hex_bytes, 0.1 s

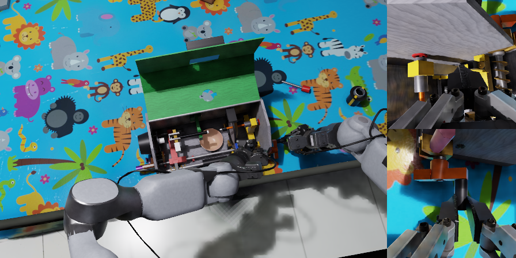R 296 1315 461, -44 85 27, -19 -39 90, 14. L 190 1272 444, 38 68 62, 16 62 -77, 0. Camera 1605, 0 93 36, 100 0 0

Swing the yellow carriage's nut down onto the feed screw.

800800800800800800EB97FC7FC81F800800800FFF
